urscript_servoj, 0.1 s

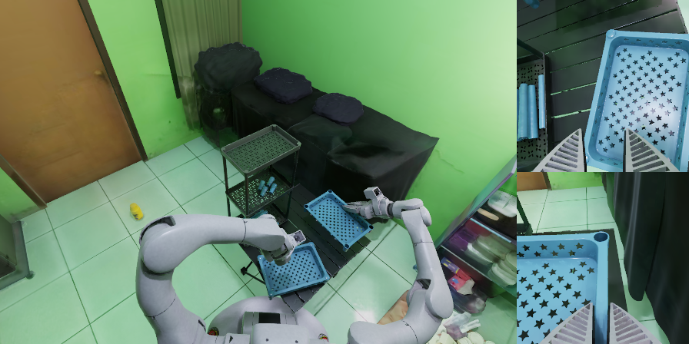R joints 10 -69 -40 -80 39 -52 59, 675 -355 156, 54 49 -68, 63 -77 -6, 13. L joints -108 19 122 -124 -158 45 28, 384 -28 207, 40 -12 -91, -81 -51 -29, 40. Camera -125 59 1187, 70 2 -72, 5 -100 2
servoj([0.1739, -1.1986, -0.6923, -1.3915, 0.6745, -0.9107, 1.0286]) # right
rq_move(227) # right
servoj([-1.8810, 0.3270, 2.1217, -2.1705, -2.7650, 0.7818, 0.4886]) # left
rq_move(171) # left

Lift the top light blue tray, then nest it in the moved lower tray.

rq_move(255) # right
servoj([-1.8500, 0.3043, 2.1084, -2.1487, -2.7532, 0.7952, 0.4644]) # left
rq_move(167) # left
